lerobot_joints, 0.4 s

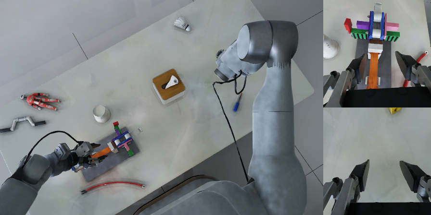R joints 43 62 -155 88 -140 16 0, 476 -500 118, 28 -32 -91, -91 -38 -15, 54. L joints -16 -29 88 -98 -50 8 36, 365 144 164, -2 -60 -80, -98 -15 13, 50. Camera 143 0 1365, 21 -12 -97, -48 -88 0
{"right_j1.pos": 43.1, "right_j2.pos": 62.2, "right_j3.pos": -155.5, "right_j4.pos": 88.5, "right_j5.pos": -139.8, "right_j6.pos": 15.7, "right_j7.pos": 0.2, "right_grip.pos": 53, "left_j1.pos": -15.9, "left_j2.pos": -28.5, "left_j3.pos": 88.5, "left_j4.pos": -97.8, "left_j5.pos": -49.6, "left_j6.pos": 8.3, "left_j7.pos": 35.9, "left_grip.pos": 50}

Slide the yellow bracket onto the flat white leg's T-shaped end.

{"right_j1.pos": 38.8, "right_j2.pos": 58.2, "right_j3.pos": -158.7, "right_j4.pos": 80.5, "right_j5.pos": -153.1, "right_j6.pos": 11.3, "right_j7.pos": -2.0, "right_grip.pos": 54, "left_j1.pos": -16.4, "left_j2.pos": -31.9, "left_j3.pos": 88.6, "left_j4.pos": -99.5, "left_j5.pos": -42.1, "left_j6.pos": 11.0, "left_j7.pos": 32.3, "left_grip.pos": 50}
